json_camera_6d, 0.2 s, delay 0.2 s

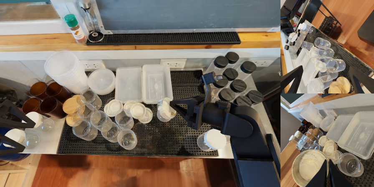R 102 32 418, -76 -19 62, 64 -25 72, 4. L -278 103 329, 81 40 43, -55 76 33, 85. Camera 576, -4 -45 -89
{"right": {"position": [0.102, 0.032, 0.418], "rotation": [-0.017, -0.951, -0.309, 0.644, -0.247, 0.724], "gripper": 0.004}, "left": {"position": [-0.278, 0.103, 0.329], "rotation": [0.193, 0.508, -0.840, -0.554, 0.762, 0.334], "gripper": 0.085}}

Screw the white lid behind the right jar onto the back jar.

{"right": {"position": [0.039, 0.057, 0.388], "rotation": [0.189, -0.940, -0.285, 0.423, -0.184, 0.887], "gripper": 0.000}, "left": {"position": [-0.230, 0.104, 0.319], "rotation": [0.180, 0.341, -0.923, -0.307, 0.911, 0.276], "gripper": 0.086}}
